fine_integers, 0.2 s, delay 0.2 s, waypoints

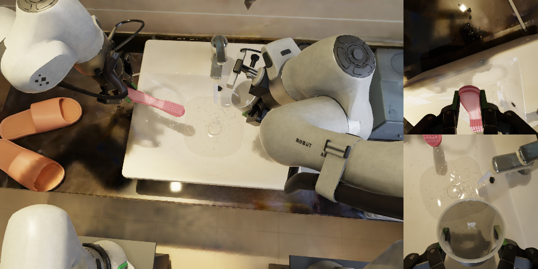R 426 -66 224, 21 34 -92, 96 -25 13, 69. L 434 247 219, 4 -14 -99, 95 -29 8, 32. Camera 82 0 918, 34 7 -94, 9 -100 -4
42620,-6629,22364,-23141,-18328,-5760,6894,43446,24707,21881,24160,17858,-735,3228

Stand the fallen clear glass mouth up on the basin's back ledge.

46337,-7496,23368,-21843,-17712,-7494,2889,41988,18959,19048,23656,18181,-1424,0
